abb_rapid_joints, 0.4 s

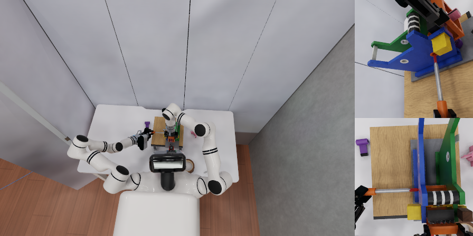R joints 120 86 4 53 -44 75 58, 334 16 267, 1 1 -100, -1 -100 -1, 44. L joints -45 -49 -7 -115 44 23 117, 389 162 204, 61 -49 -62, -71 1 -71, 15. Camera -178 -48 1465, 48 2 -88, 6 -100 0
T_ROB_R: MoveAbsJ [120.3,86.1,4.1,52.7,-44.2,75.3,58.0], vmax, fine, tool0;
T_ROB_R: g_MoveTo 43.9;
T_ROB_L: MoveAbsJ [-45.5,-49.2,-6.5,-114.6,43.7,22.7,116.8], vmax, fine, tool0;
T_ROB_L: g_MoveTo 14.8;

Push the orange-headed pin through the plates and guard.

T_ROB_R: MoveAbsJ [120.3,86.0,4.1,52.9,-44.2,75.1,58.1], vmax, fine, tool0;
T_ROB_R: g_MoveTo 40.2;
T_ROB_L: MoveAbsJ [-48.4,-50.5,-4.4,-115.6,40.1,25.4,118.8], vmax, fine, tool0;
T_ROB_L: g_MoveTo 11.8;
